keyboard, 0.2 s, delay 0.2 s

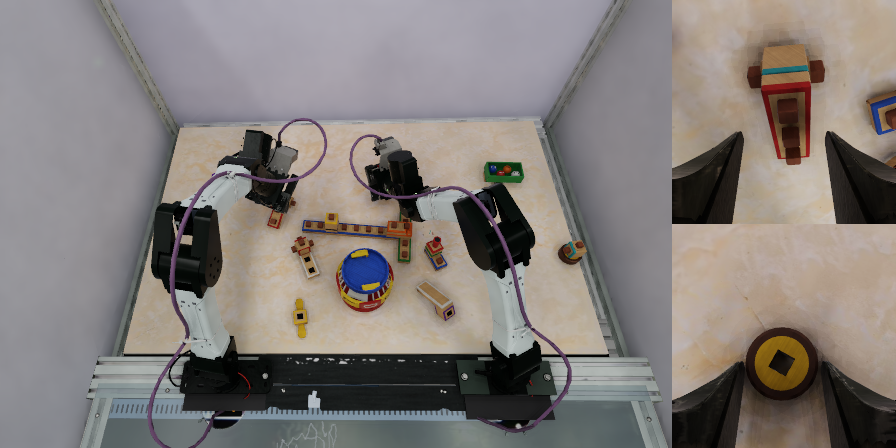R 91 937 673, -32 51 80, 93 0 38, 59. L -193 900 583, 20 90 40, 89 0 -45, 62. Camera 959, -3 87 50, 100 4 0

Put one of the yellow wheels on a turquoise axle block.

R> x21
